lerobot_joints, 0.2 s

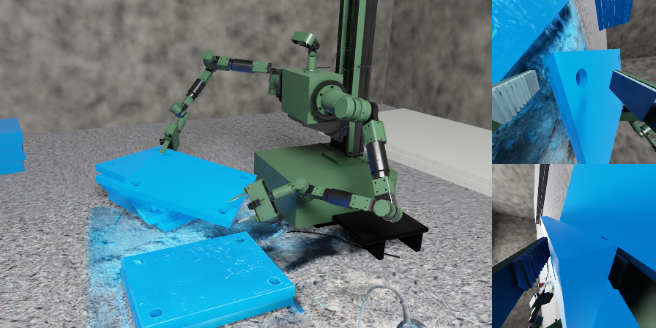R joints 5 51 -46 -76 41 -20 132, 632 -325 266, 55 67 -50, -15 -51 -85, 57. L joints 77 49 -28 -116 21 39 -139, 435 237 186, 77 -43 -46, 30 -40 87, 86. Camera 938 1742 965, -32 -88 -34, -94 34 0
{"right_j1.pos": 5.2, "right_j2.pos": 51.3, "right_j3.pos": -46.0, "right_j4.pos": -76.2, "right_j5.pos": 40.7, "right_j6.pos": -19.7, "right_j7.pos": 132.4, "right_grip.pos": 67, "left_j1.pos": 76.8, "left_j2.pos": 49.2, "left_j3.pos": -28.2, "left_j4.pos": -116.3, "left_j5.pos": 20.6, "left_j6.pos": 39.3, "left_j7.pos": -138.7, "left_grip.pos": 100}

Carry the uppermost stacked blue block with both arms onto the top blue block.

{"right_j1.pos": 6.1, "right_j2.pos": 52.3, "right_j3.pos": -47.6, "right_j4.pos": -76.4, "right_j5.pos": 40.9, "right_j6.pos": -18.8, "right_j7.pos": 134.1, "right_grip.pos": 21, "left_j1.pos": 76.9, "left_j2.pos": 50.4, "left_j3.pos": -28.7, "left_j4.pos": -115.7, "left_j5.pos": 19.8, "left_j6.pos": 40.6, "left_j7.pos": -140.0, "left_grip.pos": 100}
